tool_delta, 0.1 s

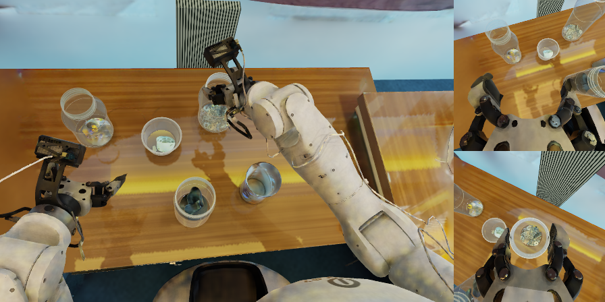R 74 667 432, -43 65 63, 82 0 57, 77. L -185 649 195, 14 60 79, 98 1 -18, 120. Camera 873, 13 93 36, 99 -14 0

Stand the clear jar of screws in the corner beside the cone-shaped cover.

R475532447504501497476
